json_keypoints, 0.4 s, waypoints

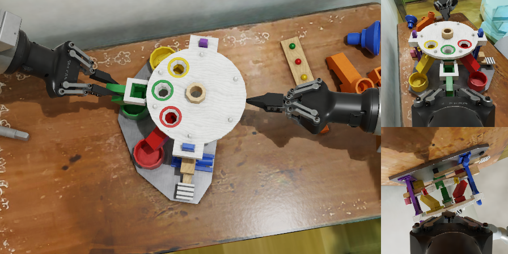R 521 -91 141, 14 97 -17, -92 19 33, 0. L 550 138 113, -10 -71 -70, -99 14 -1, 14. Camera 308 -7 864, 23 2 -97, 0 -100 -2
{"right": {"points": [503.6, -208.4, 161.8, 529.8, -93.4, 137.7, 511.3, -89.5, 144.3]}, "left": {"points": [562.2, 223.8, 196.8, 533.6, 140.8, 113.2, 567.1, 136.0, 113.4]}}

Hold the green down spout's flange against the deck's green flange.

{"right": {"points": [503.0, -206.5, 161.8, 528.9, -91.4, 137.7, 510.5, -87.5, 144.4]}, "left": {"points": [562.1, 218.0, 196.1, 540.2, 133.5, 113.1, 559.9, 130.6, 113.3]}}
